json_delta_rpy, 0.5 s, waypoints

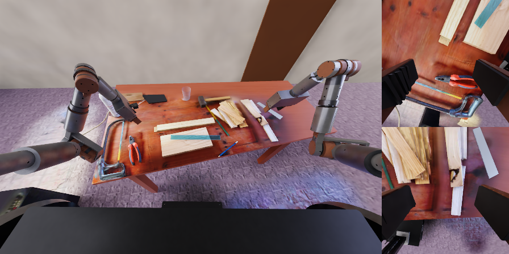R 655 -454 185, 29 5 -95, 18 -98 0, 72. L 591 306 186, 15 -20 -97, -82 -57 -1, 72. Base. Head 0 53. Camera 155 -1 678, 60 1 -80, 1 -100 -1

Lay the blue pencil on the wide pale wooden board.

{"right": {"position": {"x": -42.5, "y": 58.5, "z": -28.3}, "rotation": {"roll": -4.1, "pitch": 3.5, "yaw": 29.1}, "grip": 0.50}, "left": {"position": {"x": -12.6, "y": -124.8, "z": -45.1}, "rotation": {"roll": 6.3, "pitch": 3.5, "yaw": -16.4}, "grip": 0.75}}
